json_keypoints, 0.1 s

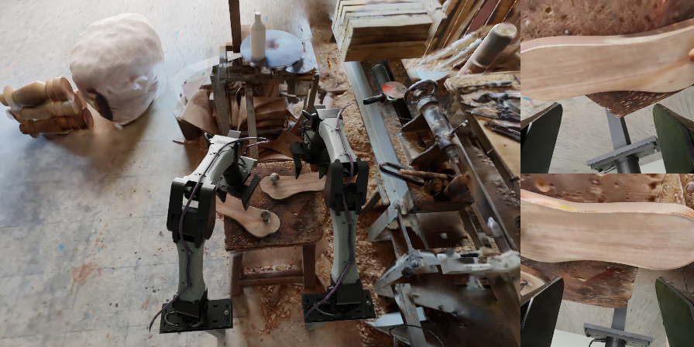R 429 -178 69, -4 19 -98, 4 -98 -19, 85. L 337 87 67, -10 -16 -98, -49 -85 19, 86. Camera -118 26 952, 54 -3 -84, -6 -100 0
{"right": {"points": [433.6, -200.5, 186.9, 426.7, -126.5, 79.0, 431.4, -229.9, 59.2]}, "left": {"points": [348.7, 105.8, 184.7, 310.9, 41.6, 76.7, 362.6, 132.3, 56.9]}}

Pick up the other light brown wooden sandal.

{"right": {"points": [434.3, -193.1, 194.1, 399.1, -124.8, 87.6, 459.8, -210.3, 66.4]}, "left": {"points": [343.4, 109.5, 194.3, 282.0, 63.8, 87.6, 375.1, 112.3, 66.8]}}
